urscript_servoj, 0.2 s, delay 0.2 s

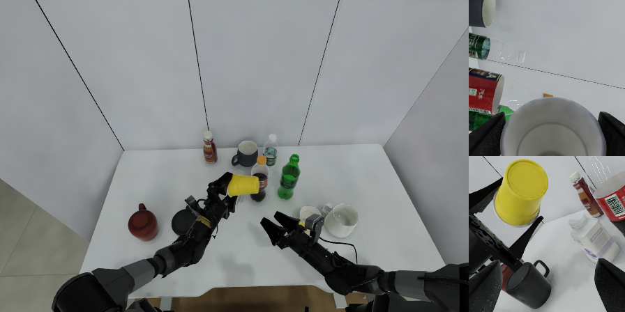R joints 61 78 -18 19 -54 27, 229 -36 185, 72 69 -5, 51 -59 -63, 75. L joints -40 79 -29 -13 -49 -94, 325 82 227, 86 -51 3, 9 22 97, 73. Camera -63 68 844, 63 0 -78, -2 -100 -2
servoj([1.0628, 1.3655, -0.3174, 0.3362, -0.9342, 0.4758]) # right
rq_move(63) # right
servoj([-0.7054, 1.3720, -0.5050, -0.2191, -0.8609, -1.6382]) # left
rq_move(69) # left

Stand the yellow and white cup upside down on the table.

servoj([0.9547, 1.3474, -0.4088, 0.1039, -0.9023, 0.6565]) # right
rq_move(59) # right
servoj([-0.7873, 1.3631, -0.4578, -0.2977, -0.9442, -1.7027]) # left
rq_move(75) # left
